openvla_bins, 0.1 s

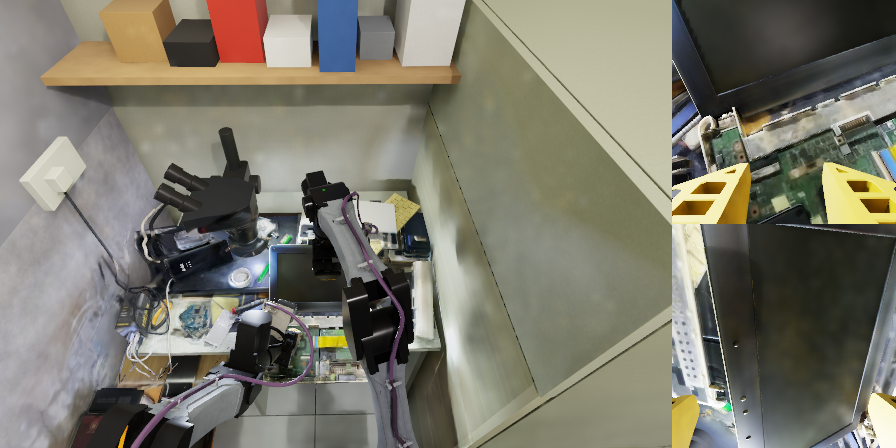R -19 72 862, 0 48 88, 3 88 -48, 93. L -120 247 824, 25 -12 96, 94 29 -20, 37. Camera 830, 0 -67 -74

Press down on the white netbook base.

128 127 128 128 128 128 255 128 128 128 129 128 128 100
